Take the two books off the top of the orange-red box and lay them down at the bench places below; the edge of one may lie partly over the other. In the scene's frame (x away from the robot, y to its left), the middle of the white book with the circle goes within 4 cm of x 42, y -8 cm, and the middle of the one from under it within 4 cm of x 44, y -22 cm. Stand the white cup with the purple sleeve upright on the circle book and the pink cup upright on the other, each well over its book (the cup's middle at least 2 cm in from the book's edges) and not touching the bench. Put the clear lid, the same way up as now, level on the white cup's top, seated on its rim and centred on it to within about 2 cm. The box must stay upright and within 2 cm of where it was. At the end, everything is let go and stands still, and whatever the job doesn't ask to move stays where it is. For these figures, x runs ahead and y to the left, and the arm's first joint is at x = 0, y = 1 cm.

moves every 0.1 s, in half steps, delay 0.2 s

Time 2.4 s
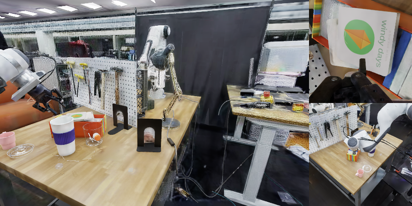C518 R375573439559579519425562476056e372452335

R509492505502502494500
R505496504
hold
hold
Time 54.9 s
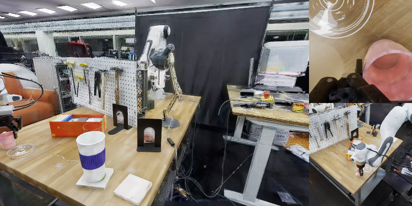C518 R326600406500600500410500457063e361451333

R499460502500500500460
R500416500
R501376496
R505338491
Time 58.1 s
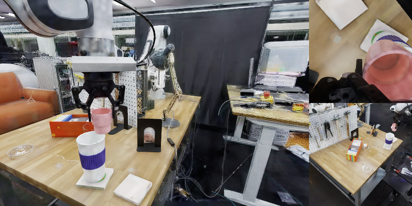C518 R463548351499600501408499460063e386429278

R613616494499494497490
R580630505499494496490
R560638511499494496490
R546638513499494496490
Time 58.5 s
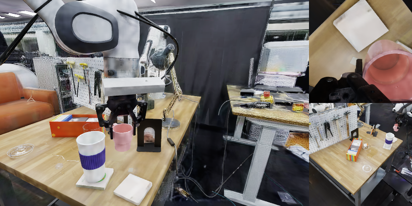C518 R476562346498600501408498460063e393432292

R539636515499494496490
R538620514500494494490
R538604514502494494490
R538584514502494494490
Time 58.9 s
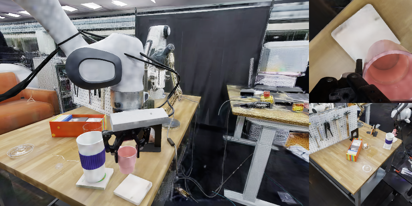C518 R477582346498600499409498460063e400438307

R536568513504496495490
R536554513504496495490
R534544513504496495490
R532536512503496497490
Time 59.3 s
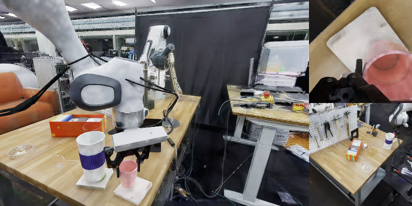C518 R478593347498600498409498459063e405443315

R530532512503496497490
R530524512504496495490
R530518512506494495490
R527512513506494495490
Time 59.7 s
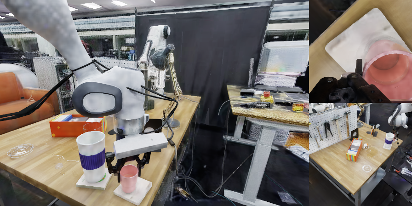C518 R478596347498600498409497460063e407445317

R525510512506496495490
R526508510504496495490
R526508510503496497490
R522508509
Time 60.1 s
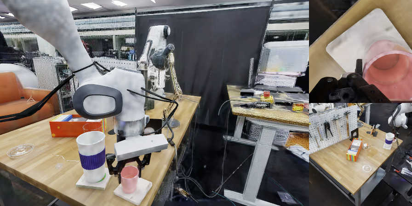C518 R479597347499600499409499459063e408446318

R517508505
R510506503
R504506501
R502506501
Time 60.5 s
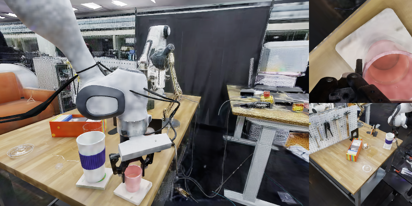C518 R481597348500600500409500458063e409447318

R500506500
R500506500
R500506500500500500523
R500506500500500500523
R500504500500500500523
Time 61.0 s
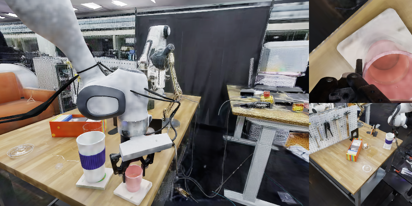C518 R482597348500600500409500457067e409447318

R500500500500500500516
R500476500500500500507
R498454499
R494408498
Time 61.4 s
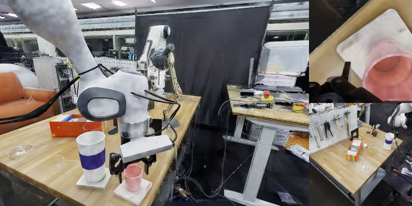C518 R482598349500600500410500457086e409447318

R487366496
R460326502
R432304508501504504500
R390314515502504507495
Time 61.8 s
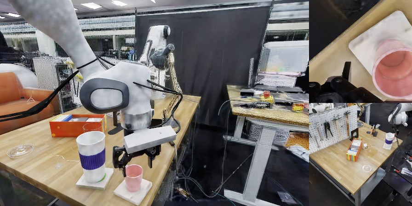C518 R486587350503600500410502456086e405443313

R354332519502506507495
R320376525500506506492
R302408527500506506500
R293446531498504506491
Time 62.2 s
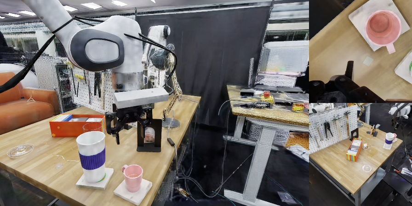C518 R471560358502600501410502456079e392432295

R293470531499504504500
R298484528497504503492
R303490526497504503500
R307492527496504501491
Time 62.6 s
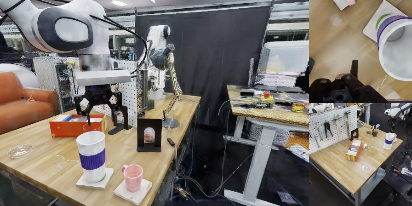C518 R442556368500600502410501456070e384429284

R313492527496504501500
R315492527496506499492
R319492528498506499500
R318492530497506501491
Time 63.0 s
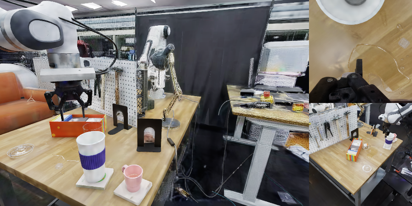C518 R419556375500600501411501455063e380428281

R320492531497506501500
R323494534497508501492
R328494540498508499500
R332508545498508499492
